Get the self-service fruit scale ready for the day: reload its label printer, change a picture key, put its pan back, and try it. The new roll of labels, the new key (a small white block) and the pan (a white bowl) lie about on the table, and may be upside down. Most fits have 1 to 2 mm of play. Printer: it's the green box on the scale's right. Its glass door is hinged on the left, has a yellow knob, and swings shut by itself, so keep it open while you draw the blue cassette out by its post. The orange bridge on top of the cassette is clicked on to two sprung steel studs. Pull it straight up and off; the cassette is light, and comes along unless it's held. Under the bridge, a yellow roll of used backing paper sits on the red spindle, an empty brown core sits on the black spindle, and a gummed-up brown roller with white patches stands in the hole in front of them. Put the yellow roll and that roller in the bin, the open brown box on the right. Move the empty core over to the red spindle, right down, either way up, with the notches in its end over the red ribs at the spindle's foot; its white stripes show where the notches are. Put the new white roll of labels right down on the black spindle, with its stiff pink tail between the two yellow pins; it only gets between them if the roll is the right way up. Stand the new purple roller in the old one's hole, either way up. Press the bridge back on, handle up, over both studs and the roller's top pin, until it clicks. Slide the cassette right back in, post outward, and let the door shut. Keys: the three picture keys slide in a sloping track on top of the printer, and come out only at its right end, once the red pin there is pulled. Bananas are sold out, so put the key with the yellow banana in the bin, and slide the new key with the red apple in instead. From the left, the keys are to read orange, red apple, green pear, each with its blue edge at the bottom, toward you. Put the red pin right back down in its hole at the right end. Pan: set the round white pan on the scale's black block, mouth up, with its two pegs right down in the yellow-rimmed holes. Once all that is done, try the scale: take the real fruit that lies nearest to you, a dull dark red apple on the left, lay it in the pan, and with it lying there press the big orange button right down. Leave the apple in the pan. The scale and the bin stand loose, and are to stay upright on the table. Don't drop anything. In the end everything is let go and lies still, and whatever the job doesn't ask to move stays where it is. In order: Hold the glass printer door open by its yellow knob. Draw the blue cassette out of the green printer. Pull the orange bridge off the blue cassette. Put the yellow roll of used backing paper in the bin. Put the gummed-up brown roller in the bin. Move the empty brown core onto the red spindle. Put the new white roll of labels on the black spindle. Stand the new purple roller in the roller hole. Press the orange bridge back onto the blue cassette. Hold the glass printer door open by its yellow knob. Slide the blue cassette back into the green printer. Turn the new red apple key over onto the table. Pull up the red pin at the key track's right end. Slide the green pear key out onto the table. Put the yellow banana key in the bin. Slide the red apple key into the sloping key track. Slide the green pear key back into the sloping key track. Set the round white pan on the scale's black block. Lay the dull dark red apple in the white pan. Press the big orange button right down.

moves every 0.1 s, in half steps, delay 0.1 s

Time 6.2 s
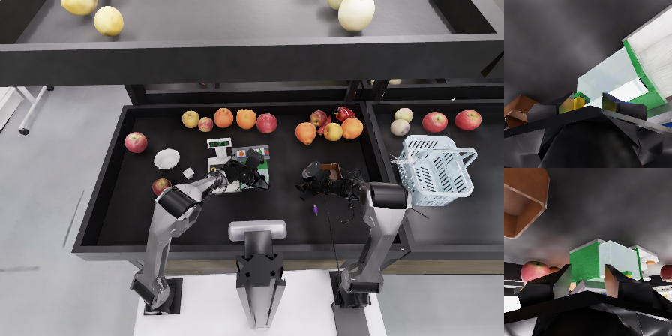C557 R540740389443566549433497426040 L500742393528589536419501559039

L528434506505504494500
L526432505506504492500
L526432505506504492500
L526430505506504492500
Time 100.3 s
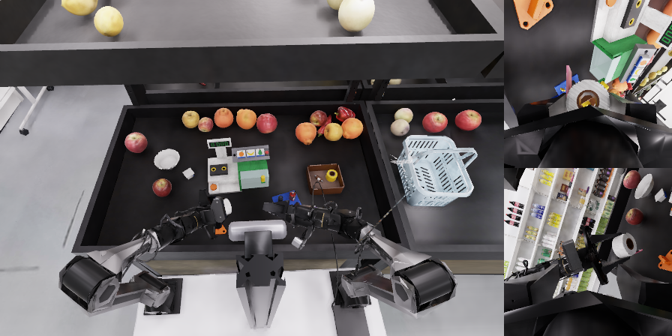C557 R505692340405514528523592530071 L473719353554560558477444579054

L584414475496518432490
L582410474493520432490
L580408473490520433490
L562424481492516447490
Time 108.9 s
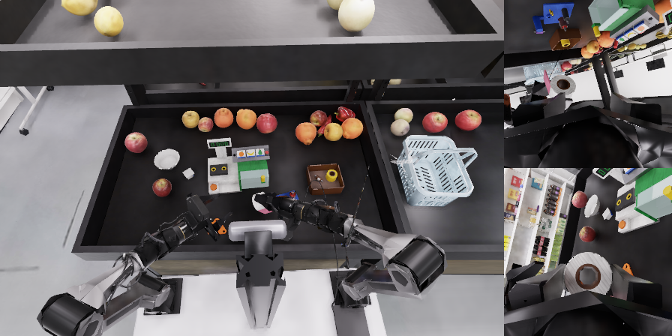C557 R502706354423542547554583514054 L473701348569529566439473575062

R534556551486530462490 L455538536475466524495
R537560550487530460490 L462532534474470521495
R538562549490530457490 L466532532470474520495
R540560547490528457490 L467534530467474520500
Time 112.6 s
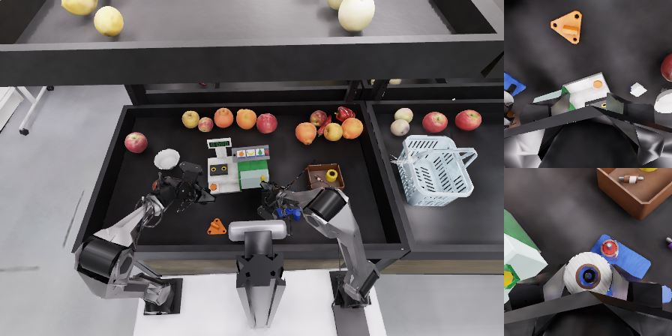C557 R523751383524581553580515442054 L450721366514591538405502531050

R502496501
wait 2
R497504500497500500490
R497512500
R497518500
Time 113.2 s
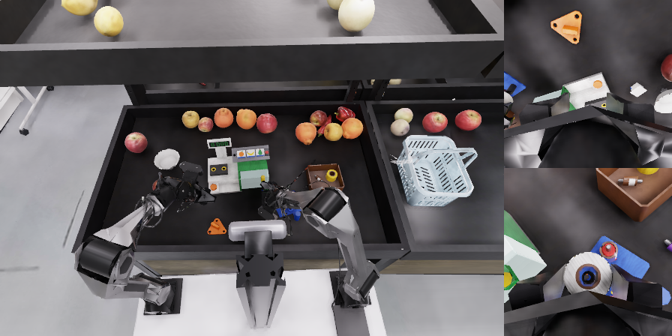C557 R523750383524581553581513442054 L450721366514591538405502531050

R498524499
R500528497
R498528496
R498528496
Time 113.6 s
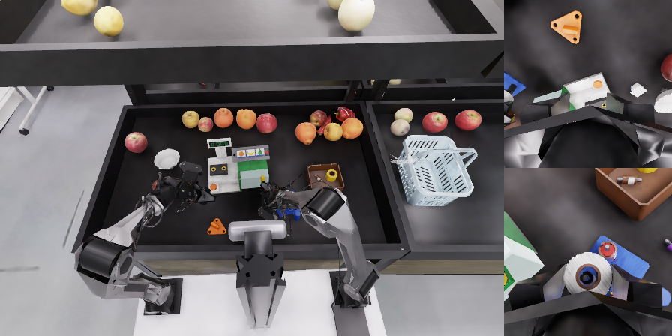C557 R524752383525581553580513442054 L450721366514591538405502531050

R495528496
R495526496
R496522499
R494520501
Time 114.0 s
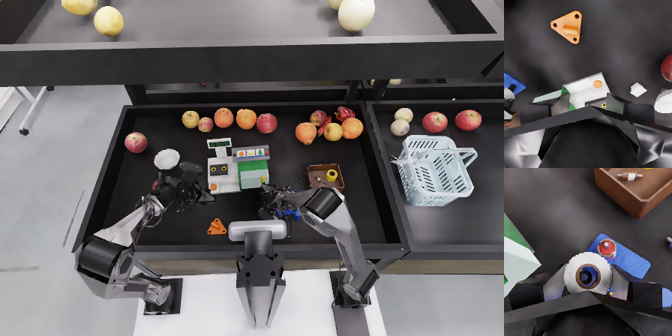C557 R524755383525581553580513442054 L450721366514591538405502531050

R493518502
R492516504
R490512507
R490514507488502499490
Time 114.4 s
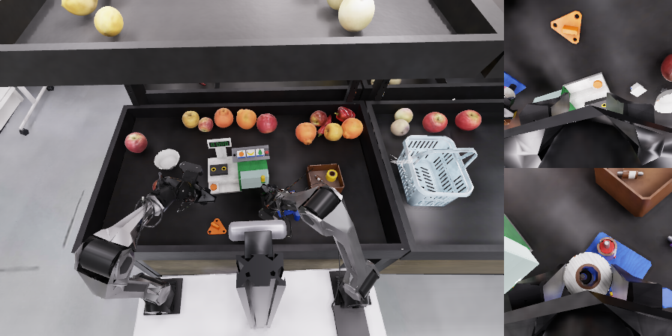C557 R524756383525581553581513442054 L450721366514591538405502531050

R492518507479502494490
R498522503473502490490
R503524500472502487490
R504518498479502492490
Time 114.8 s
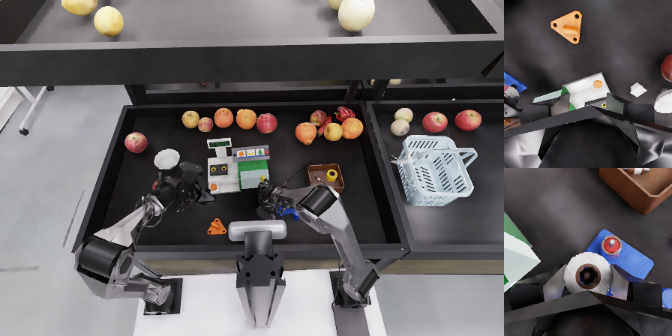C557 R522758384529585544581503442054 L450721366514591538405502531050

R502512497488502496490
R502510497496504499490
R503508500
R503508500
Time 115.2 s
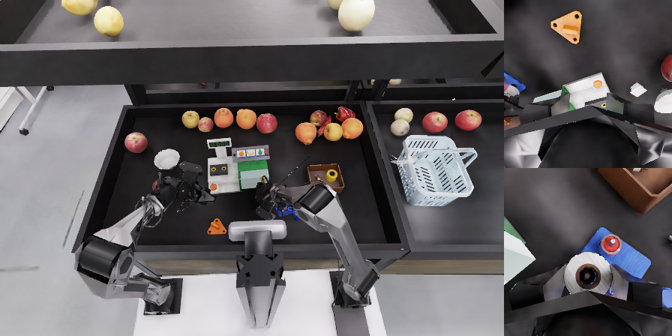C557 R522758384531586540582498442054 L450721366514591538405502531050

R500508500
R500506500
hold
hold
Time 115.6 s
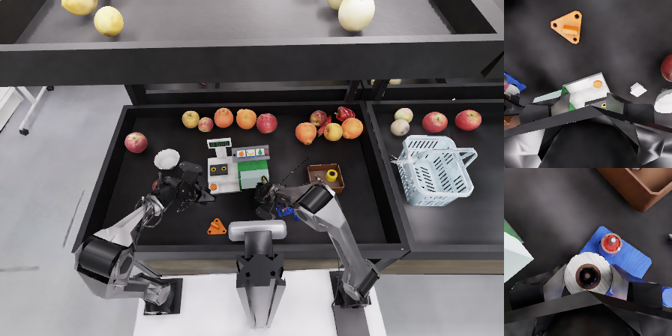C557 R522759383531586540581498442054 L450721366514591538405502531050

hold
hold
R500508500499498502490
R500514500499496502490
R500518500
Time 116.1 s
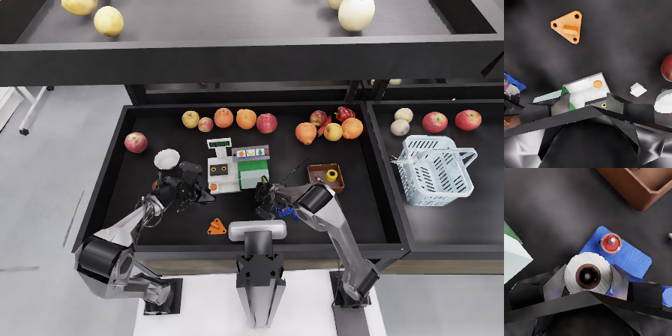C557 R523760383531587539580498441054 L450721366514591538405502531050

R498522499
R498522499
R498522499
R498520499
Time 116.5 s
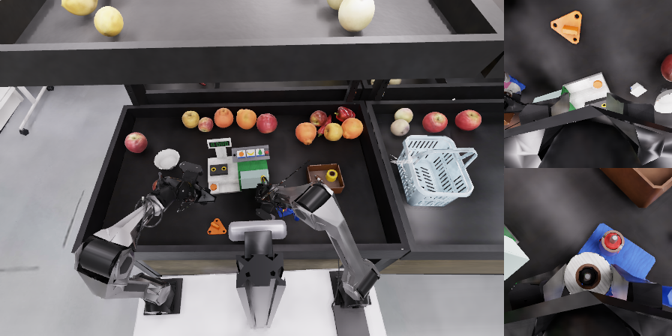C557 R523762383531587539580498440054 L450721366514591538405502531050

R498514499
R498508499
R498506499
R498504499
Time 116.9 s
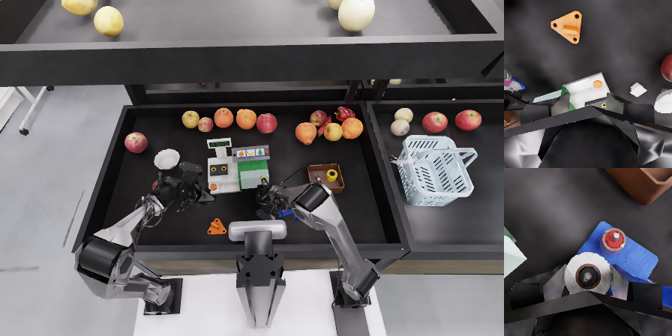C557 R523764383531587539580498441054 L450721366514591538405502531050

R498504499
R497504498
R497504498
R498504499
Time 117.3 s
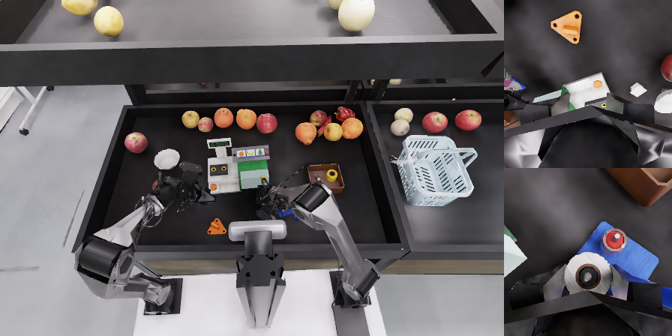C557 R523764384531587539581498442054 L450721366514591538405502531050

R498504499500498500514
R498504499500498500511
R498502499500498500508
hold
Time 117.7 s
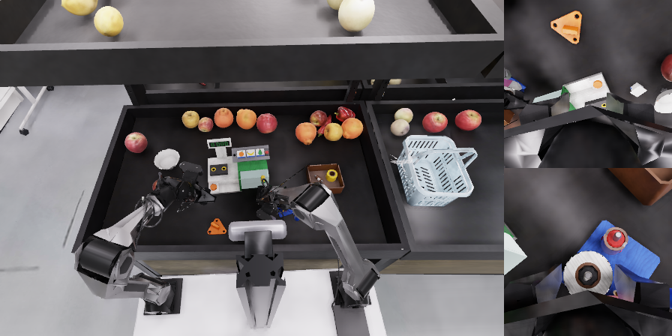C557 R523765383529587540582498442064 L450721366514591538405502531050

hold
hold
R500464500
R500432500
R507424498498510509500
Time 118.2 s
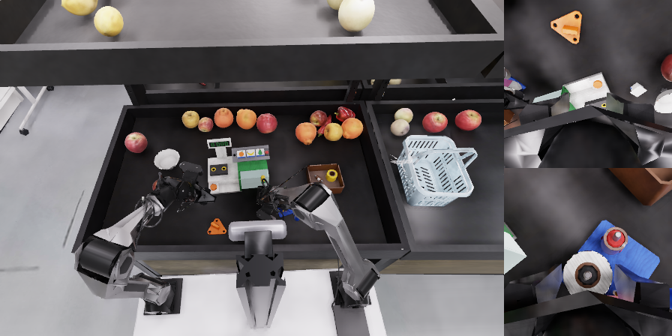C557 R523763383530587540582498443064 L450721366514591538405502531050

R510430497500518520500
R515456496498528529500
R520476493498532533500
R516488492500534537493
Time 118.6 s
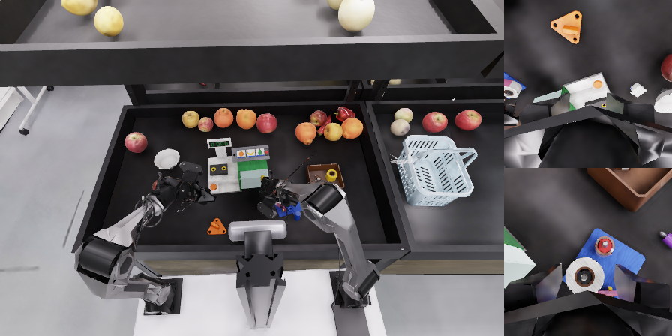C557 R526754383525590535574506433064 L450721366514591538405502531050

R510490493503536540493
R508490496504536541500
R507490498504538541500
R507488498503538542500
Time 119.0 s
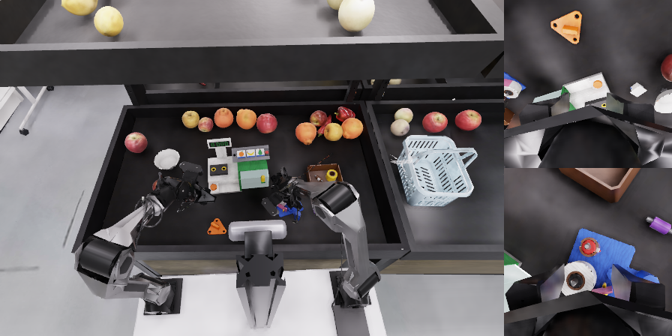C557 R529753381517593532559516421058 L450721366514591538405502531050

R504488498503540542500
R503488500506540542494
R500488503509542542494
R502488504509542542495
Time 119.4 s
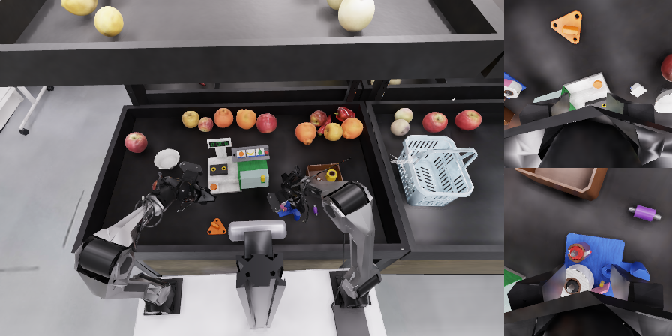C557 R534752379507595529535525410052 L450721366514591538405502531050

R502488504509542542500
R501488506510544540495
R501486508513544540495
R503484510514546541500
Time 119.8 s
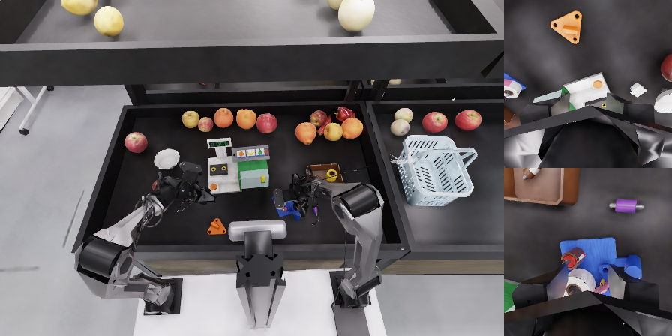C557 R537752376499595530510530405047 L450721366514591538405502531050

R503484512516546539500
R503484512516548539500
R504482515516548539500
R504482515516548539493
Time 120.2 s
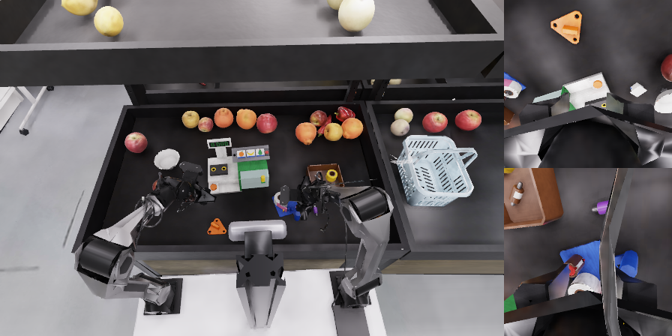C557 R541751375493593535482533407046 L450721366514591538405502531050

R504482518517548538493
R506482519518548539495
R507480520518550539500
R507478520518550539500
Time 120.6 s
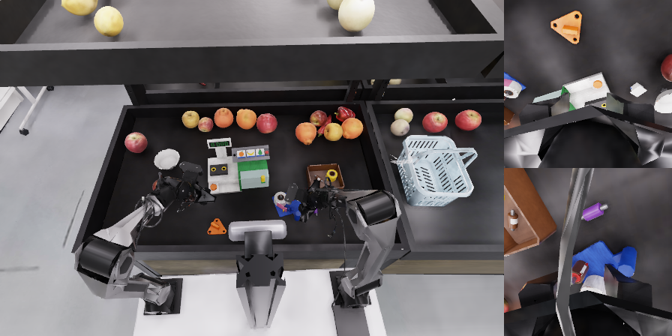C557 R544751373489591540457532416039 L450721366514591538405502531050

R508478523518550539500
R509478524520550540493
R511476526520548540493
R512476524520546540500
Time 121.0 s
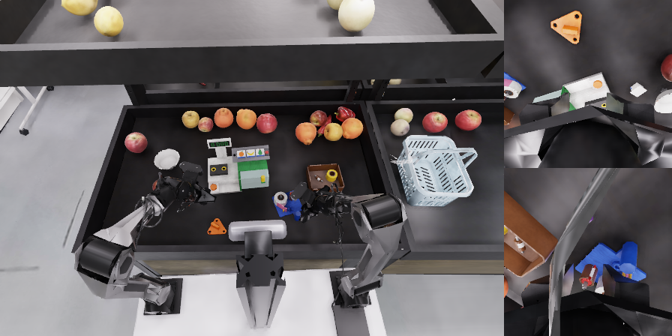C557 R548751371487588546432526431033 L450721366514591538405502531050

R512474524521546538500
R512474524521546538500
R512474527522546537500
R517472528524550538500
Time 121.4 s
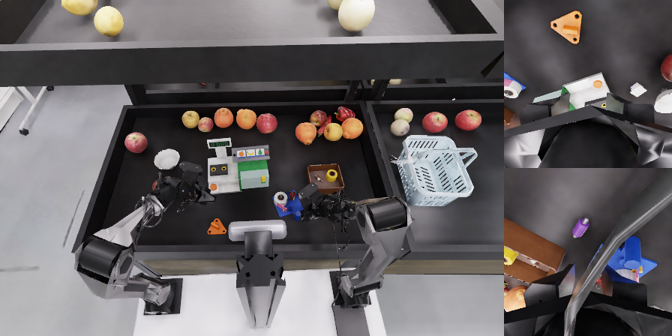C557 R551750370486584552416517449032 L450721366514591538405502531050

R520472527525552536500
R524470528526552535500
R527468528529552532500
R522488531526542525500
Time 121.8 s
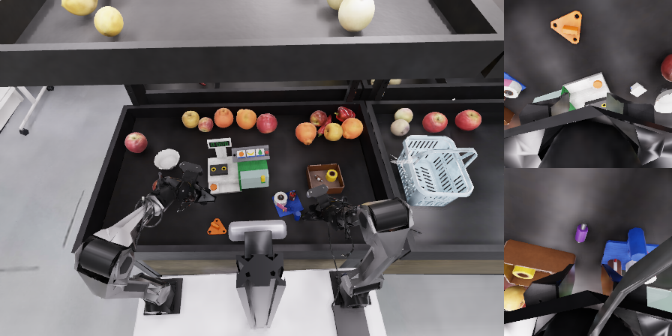C557 R554750368488581558405507469032 L450721366514591538405502531050

R516504532524530518500
R510514533520522513500
R507506530518514509500
R504502531518510506500
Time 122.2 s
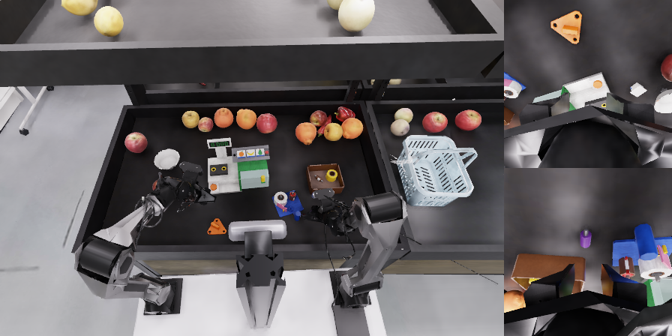C557 R557753368491578562401501484032 L450721366514591538405502531050

R504502531518508506500
R504502531518508503500
R503500530518508503500
R503500530518506503500
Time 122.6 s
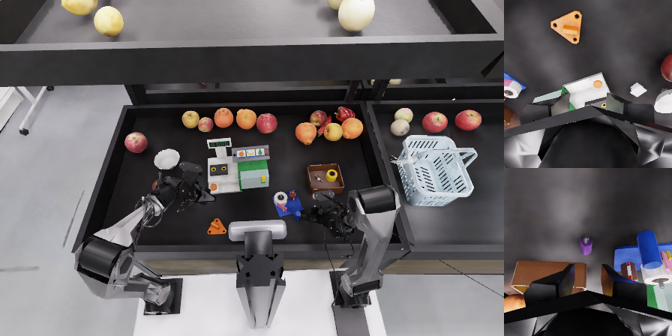C557 R557756368491577563401501485032 L450721366514591538405502531050

R504500528518508503500
R504500528516508505500
R504492528516508505500
R504486528518506503500
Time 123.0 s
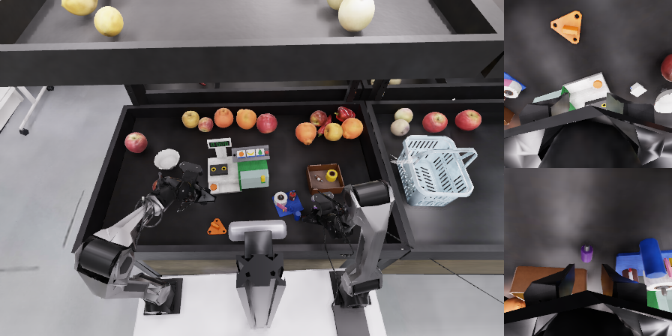C557 R557759368491577563401501485032 L450721366514591538405502531050

R501484528518506503500
R501484528518506503500
R501484528518506503500
R504482528518506503500
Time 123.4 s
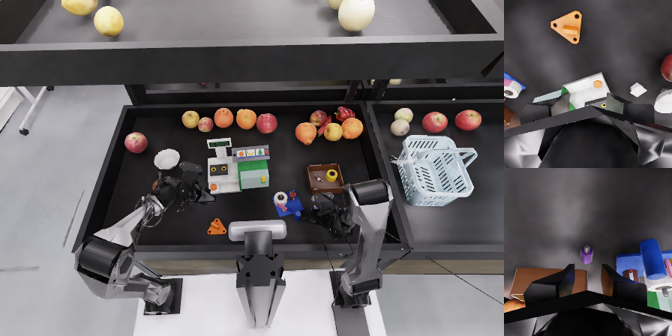C557 R557759369491577563401500486032 L450721366514591538405502531050

R502482527516506502500
R502484521513504502500
R501488516509502502500
R502490511506502502500
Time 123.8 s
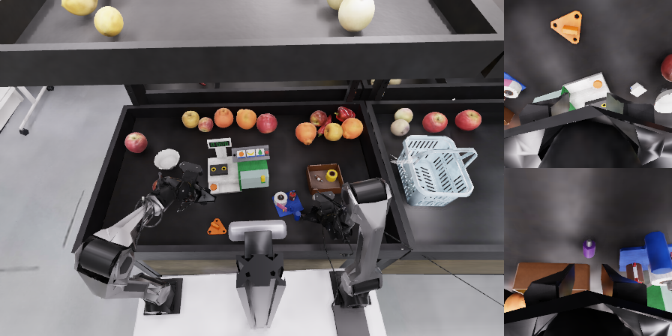C557 R557758371492573568401500488032 L450721366514591538405502531050

R500494507
R498496506
R498498503
R498498503
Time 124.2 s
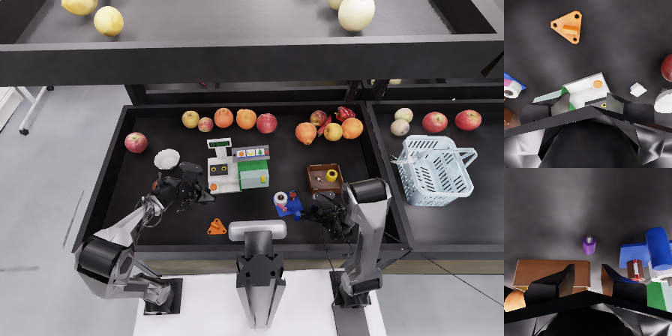C557 R557757372492572568401500488032 L450721366514591538405502531050

hold
R500514503
R500524500
R500530500
R499518502
R498514503
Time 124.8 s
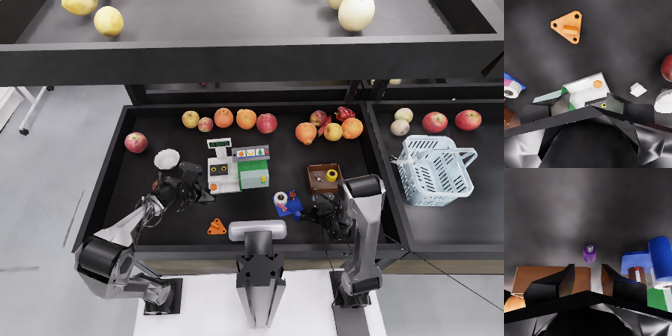C557 R558761372492573568401500488032 L450721366514591538405502531050

R497514500
R497516500
R497516500
R497516500
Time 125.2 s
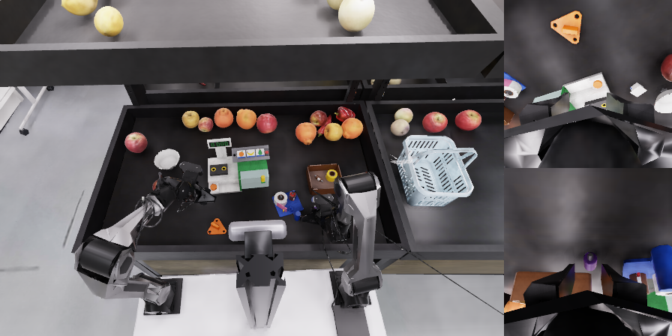C557 R558764372493573568401501489032 L450721366514591538405502531050

R497514500
R497508500
R497504500
hold
